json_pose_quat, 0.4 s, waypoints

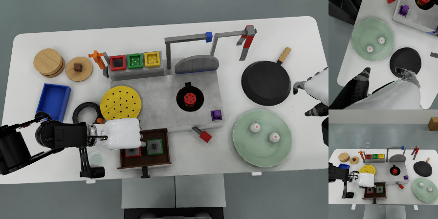R 349 -332 210, 3 17 -99, 93 36 9, 49, tips 0 116 196, 2 181 210, -15 120 159, -37 126 155, -58 132 150. L 288 114 72, -9 -4 -100, 9 -100 3, 31, tips 5 103 200, 7 168 213, 18 115 159, 40 119 155, 62 123 151. Camera 146 -8 861, 30 2 -95, -5 -100 -4
{"right": {"position": [0.349, -0.332, 0.210], "rotation": [0.036, -0.561, -0.824, -0.078], "gripper": 0.049, "thumb": [0.000, 0.116, 0.196], "index": [0.002, 0.181, 0.210], "middle": [-0.015, 0.120, 0.159], "ring": [-0.037, 0.126, 0.155], "little": [-0.058, 0.132, 0.150]}, "left": {"position": [0.288, 0.114, 0.072], "rotation": [0.017, 0.998, 0.046, -0.047], "gripper": 0.031, "thumb": [0.005, 0.103, 0.200], "index": [0.007, 0.168, 0.213], "middle": [0.018, 0.115, 0.159], "ring": [0.040, 0.119, 0.155], "little": [0.062, 0.123, 0.151]}}

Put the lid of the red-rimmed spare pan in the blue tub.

{"right": {"gripper": 0.054}, "left": {"position": [0.285, 0.115, 0.055], "rotation": [0.015, 0.998, 0.046, -0.045], "gripper": 0.000, "thumb": [0.006, 0.111, 0.200], "index": [0.007, 0.159, 0.212]}}
